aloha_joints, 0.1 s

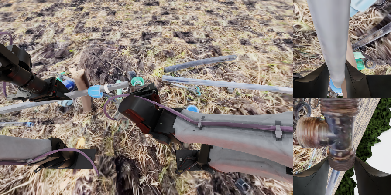R joints 66 77 34 0 50 -65, 254 -69 398, 89 12 -44, 40 23 89, 40. L joints 23 86 62 -68 11 -76, 239 297 363, 4 -20 -98, 99 16 0, 23. Camera -13 -53 818, 48 1 -88, 1 -100 -1
[0.396, 1.503, 1.076, -1.189, 0.198, -1.333, 0.26, 1.152, 1.345, 0.594, 0.004, 0.866, -1.136, 0.46]

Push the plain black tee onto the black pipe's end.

[0.400, 1.502, 1.069, -1.193, 0.202, -1.320, 0.13, 1.133, 1.353, 0.678, -0.062, 0.885, -1.151, 0.30]
